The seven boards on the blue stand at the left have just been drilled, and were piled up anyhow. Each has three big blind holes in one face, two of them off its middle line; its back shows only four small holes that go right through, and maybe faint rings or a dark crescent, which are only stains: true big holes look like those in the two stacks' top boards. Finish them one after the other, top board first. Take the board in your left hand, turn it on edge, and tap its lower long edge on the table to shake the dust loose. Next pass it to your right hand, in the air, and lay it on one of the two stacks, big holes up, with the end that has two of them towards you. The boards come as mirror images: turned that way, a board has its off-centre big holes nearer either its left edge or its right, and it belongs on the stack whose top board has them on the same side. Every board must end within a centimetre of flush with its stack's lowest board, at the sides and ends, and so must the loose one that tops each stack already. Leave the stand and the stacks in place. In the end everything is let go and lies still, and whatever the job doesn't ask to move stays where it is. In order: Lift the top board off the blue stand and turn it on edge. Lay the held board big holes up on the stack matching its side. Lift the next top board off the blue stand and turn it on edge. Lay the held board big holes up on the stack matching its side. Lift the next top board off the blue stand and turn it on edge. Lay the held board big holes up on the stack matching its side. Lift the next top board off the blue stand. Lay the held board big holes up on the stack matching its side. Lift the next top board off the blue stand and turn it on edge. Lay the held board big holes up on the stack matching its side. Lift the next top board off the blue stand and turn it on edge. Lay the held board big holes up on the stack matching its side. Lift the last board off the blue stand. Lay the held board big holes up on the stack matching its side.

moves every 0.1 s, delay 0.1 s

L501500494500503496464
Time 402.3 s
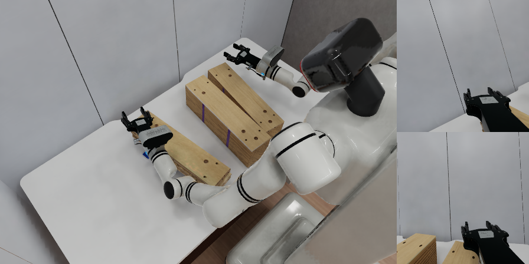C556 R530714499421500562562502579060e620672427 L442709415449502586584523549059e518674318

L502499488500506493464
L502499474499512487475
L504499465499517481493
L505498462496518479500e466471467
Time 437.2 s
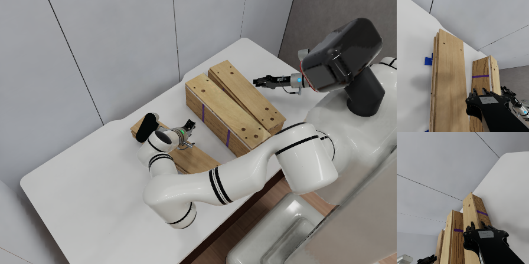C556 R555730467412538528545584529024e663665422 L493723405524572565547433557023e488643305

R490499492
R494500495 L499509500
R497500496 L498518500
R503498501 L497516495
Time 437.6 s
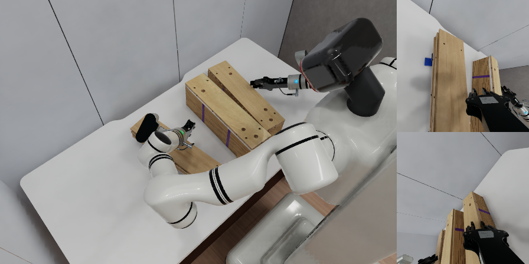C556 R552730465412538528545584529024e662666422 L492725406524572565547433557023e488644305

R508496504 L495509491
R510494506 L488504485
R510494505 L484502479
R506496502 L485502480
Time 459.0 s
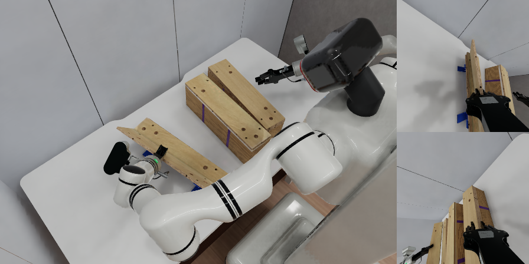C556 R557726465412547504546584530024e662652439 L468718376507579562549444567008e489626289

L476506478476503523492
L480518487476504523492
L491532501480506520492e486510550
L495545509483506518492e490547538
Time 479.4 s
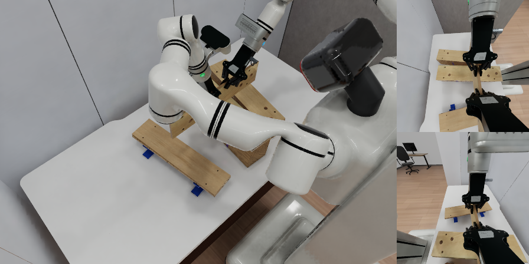C556 R519686420448571453433500574008e612609458 L511688413525594522567500425014e485608342

R498497499 L491484492
R502503502497503500492 L481471485499495498500
R506510505494505501492 L472464477499489495500
R511512507487514501492 L458481467499478491500
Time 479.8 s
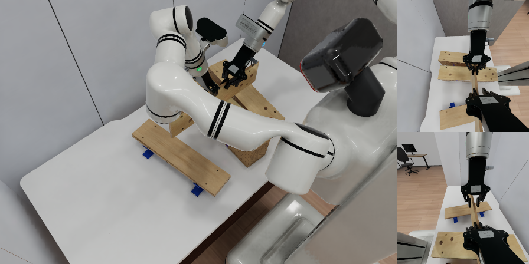C556 R519686421446570453435501576008e614610458 L508679410527594523570497428023e484605338

R511509506481523501492 L452502462499470487500
R511506506478527501492 L453518461497467484500
R511505507477528502492 L460522466497467483500
R512504506476528502492 L472530477498466484500
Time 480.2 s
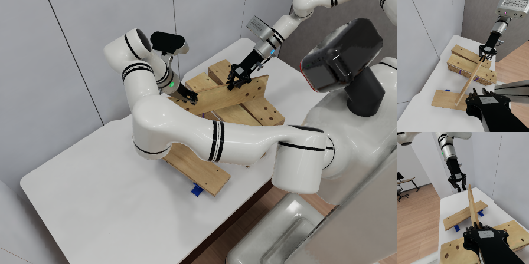C556 R522689423430556455460521589008e628619460 L491678398534588535590481461023e481606320

R512505506476528501492 L482536486498466484500
R512505505476527501492 L495542494498468483500
R511504503476527502492 L502546499498469483500
R511505503475528502492 L507548500499470483500
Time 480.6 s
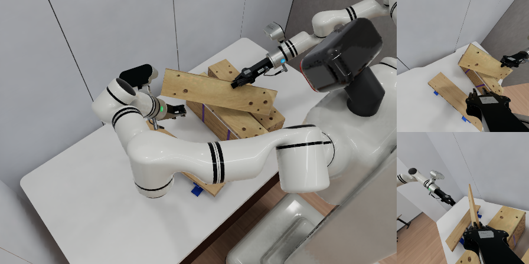C556 R526690426414541470494550587008e644632457 L485690395532580550591459506023e481614307

R511505502475527502492 L507548501499469483500
R511510502475527502492 L508550502498469483500
R511514501475528502492 L509550503498469483500
R510529501476527502492 L515555508499475486500
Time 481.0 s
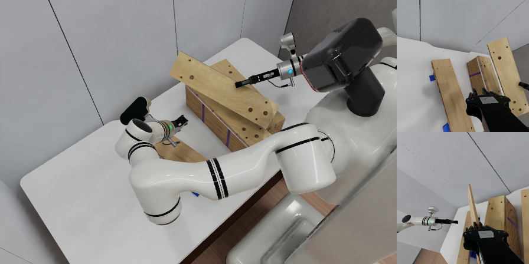C556 R530693429406533494522575562008e657650443 L486708398524573563567440544023e483625301

R509540502477525503492 L521560512499481489500
R507539502482519502492 L522547512499490494500e505530515
R504528500488513502492e499524444 L518532509500498498500e503520514
R500511499495506502492e498512470 L509514506
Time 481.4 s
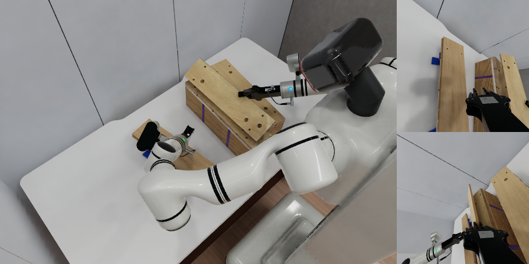C556 R534707430406532514535588532008e663667418 L491727402518571568547433558023e485637303

R500503498496503502492 L506507501
R499498498 L503503498
L504504497
R499498499 L504504497
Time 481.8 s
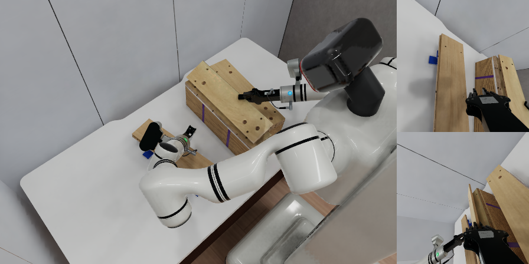C556 R534710430407531517535590527008e662670411 L492729404518571569547433557023e486639305

R499498499 L504504497
R499498499 L503503498
L502502499
hold
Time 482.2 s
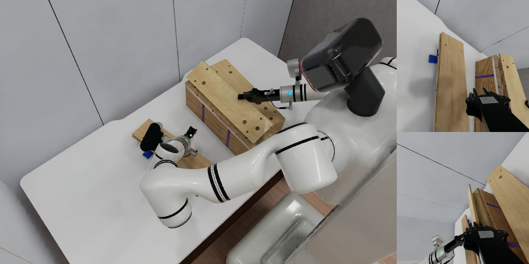C556 R534709430406531517535590527008e662670411 L493729403518571568547433557023e486639305

hold
hold
R502504498500499500507
R505508496
R505508497501500498514
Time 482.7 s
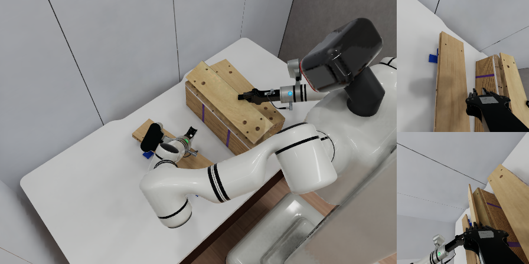C556 R534710429406530516534590527008e663670411 L493730403518571568547433557023e486639305

R503505499501500496508
R504505500503499495512
R507509504506499493506
R512514508505500494505
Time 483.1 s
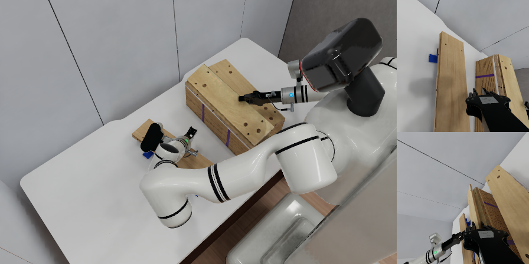C556 R536712429408535517538587530021e664669411 L493730403518571568547433557023e486639305

R515515511503500496500
R516513511501500497500
R514507510
R508504506
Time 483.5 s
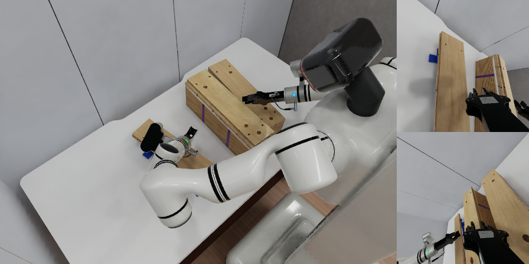C556 R540715432409538518542585534024e666667413 L493730403518571568547433557023e486639305

R505505503
R502504501
R502504501
R502504501
R502504501
R502503501
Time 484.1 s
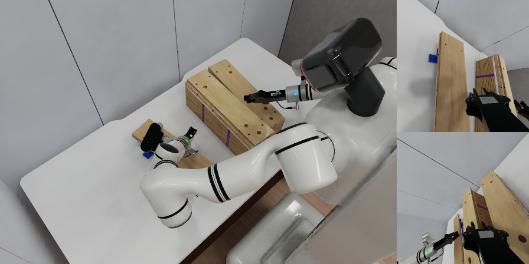C556 R542716433409538518542584534024e667666413 L493730403518571568547433557023e486639305

R501502501
hold
hold
hold
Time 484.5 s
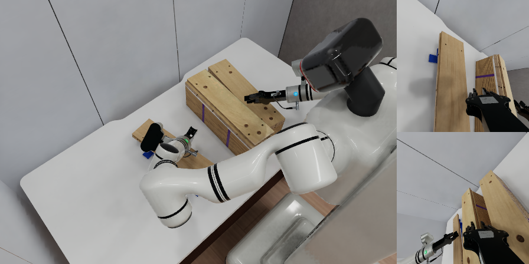C556 R542716433410539518543584533024e666666414 L493730403518571568547433557023e486639305

hold
R486499513
R472498526
R474495517
R483496499
R489499491
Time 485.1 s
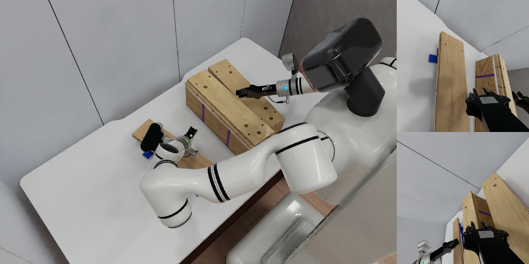C556 R534716439410539518543584533024e660667421 L493730403518571568547433557023e486639305

R489499492
R493499495 L499509501
R497499497 L499518502500499500500
R504497502 L497514498
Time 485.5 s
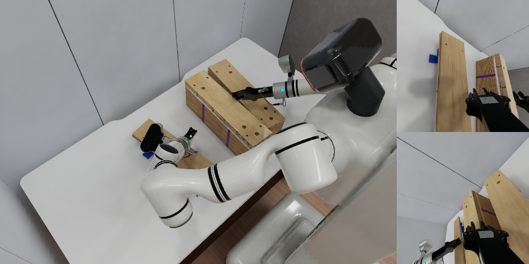C556 R531716437410539518543584533024e658669421 L493732404518571568547433557023e486641305

R508495506 L495507493
R510494508 L487502485
R510493508 L482502477
R506495504 L483502479
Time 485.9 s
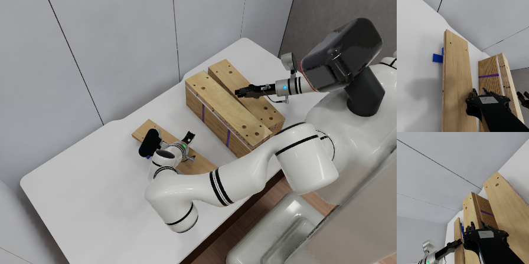C556 R534714439410539518543584533024e660667423 L491734401519570568547432557023e488644304

R502498502 L486501484
L488490485499499501507
L485479483499499501507
L472478475502499500516
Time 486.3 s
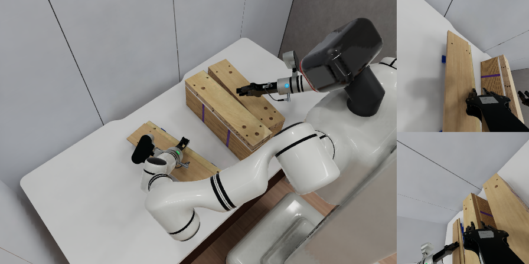C556 R535713440410539518543584534024e661666423 L486732394518571568547433558026e489643299

L460484466503499498513
L456498460505495498508
L461504465508493499500
L478517476507493498500
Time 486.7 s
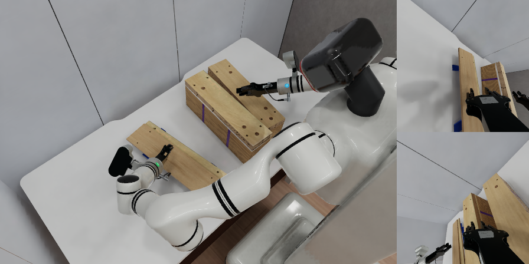C556 R535713440410539518543584534024e661666423 L471727382517566573546429554040e491643295

L487524487506495497500
L501526502505497497500
L508526512504497497500
L514515518504499498500
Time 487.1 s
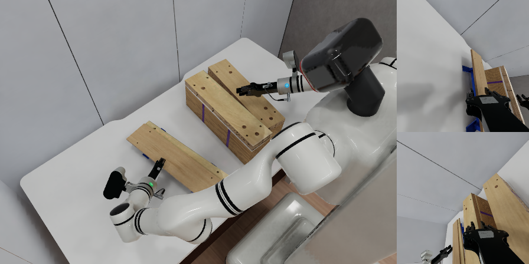C556 R535713440410539518543584534024e661666423 L467736377514561578542425551040e495653300

L514504519503499498500
L507498513
L503500503
hold
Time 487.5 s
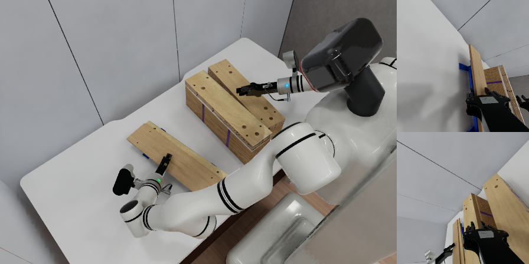C556 R535713440410539518543584534024e661666423 L471738383515558580540422549040e497656303

hold
hold
hold
L499497500500501500489
L499493500500502499489
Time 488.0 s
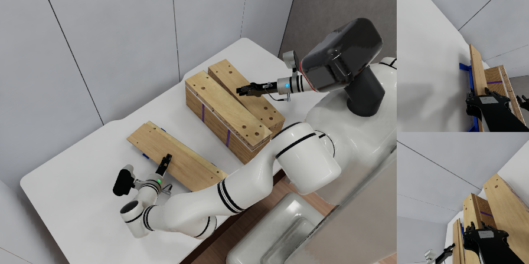C556 R535713440410539518543584534024e661666423 L472739383515558580540422549039e497656302

L498488501500502500480
L498484502500501501486
L500483503500500501481
L501485502499500501486
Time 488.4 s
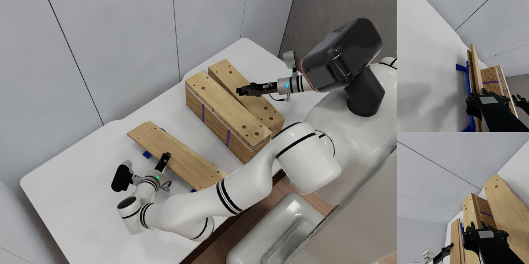C556 R535713440410539518543584534024e661666423 L472734384516557580540422548019e496654300

L502487503499500501483
L502489502499500501487
L500494499499500501490
L499497498499500501492
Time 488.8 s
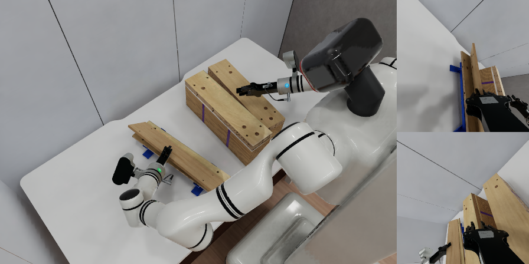C556 R535713440410539518543584534024e661666423 L474728387517557580540422547008e495650295

L490490497494499505492
L481482496489499509492
L462480488481499518492
L452479485475500523492
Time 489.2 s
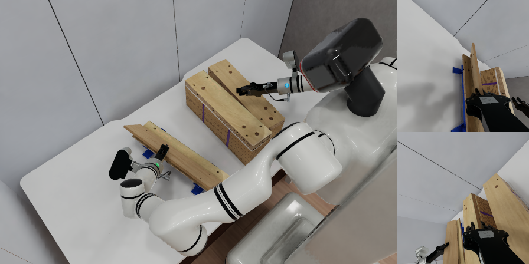C556 R535713440410539518543584534024e661666423 L469725385510568573544431558008e491640294

L448485484473502527492
L449492486472504528492
L467513497475505525492
L481529510477506524492
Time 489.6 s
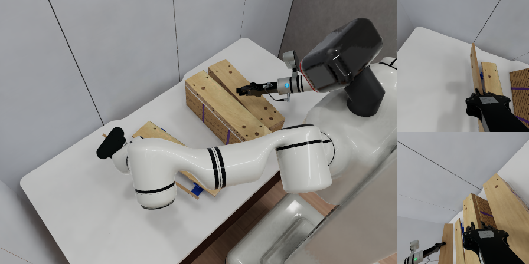C556 R535713440410539518543584534024e661666423 L452725375485590540556475579008e481615307

L497537513484507516492e498530544
L499536511490506512492e501539525
L499520509497503506492
L501507501
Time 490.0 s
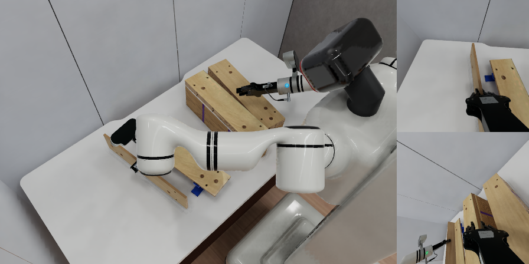C556 R535713440410539518543584534024e661666423 L449737377470592525563499578008e480620322

hold
L498498501
L498499501
L498499501
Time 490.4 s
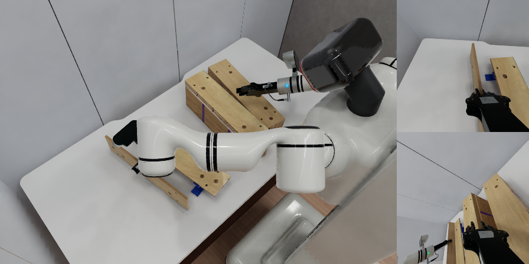C556 R535713440410539518543584534024e661666423 L450738377470592524563500578008e480622322

L498499501
hold
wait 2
L500502500
L500505500
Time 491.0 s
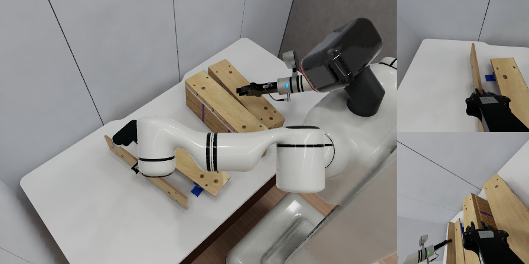C556 R535713440410539518543584534024e661666423 L449738377469592525563500578008e480622322

L501505500
L502506500e502515491
L501508500e502519488
L502508497
